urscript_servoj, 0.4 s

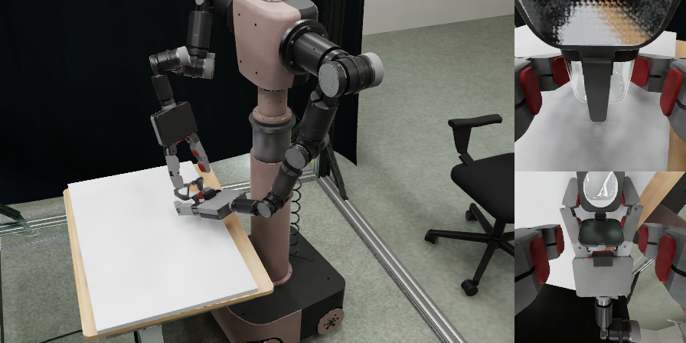R joints -70 107 -145 93 23 -104 -42, 293 -56 158, -11 32 -94, -96 -28 2, 106. L joints -91 -108 155 -5 2 -45 7, 305 -102 34, 30 -88 -38, -95 -31 -4, 58. Torso joints 112. Base. Camera 911 1478 1306, -41 -71 -56, -87 50 0
servoj([-1.2293, 1.8721, -2.5373, 1.6193, 0.3964, -1.8113, -0.7339]) # right
rq_move(0) # right
servoj([-1.5901, -1.8907, 2.7115, -0.0920, 0.0412, -0.7877, 0.1164]) # left
rq_move(116) # left
set_torso([0.112])
set_base([0.000, 0.000, 0.0000])

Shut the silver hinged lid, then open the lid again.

servoj([-1.2208, 1.8504, -2.5343, 1.6341, 0.4128, -1.8112, -0.7341]) # right
servoj([-1.5899, -1.8906, 2.7091, -0.0913, 0.0431, -0.7842, 0.1164]) # left
rq_move(250) # left
set_torso([0.121])
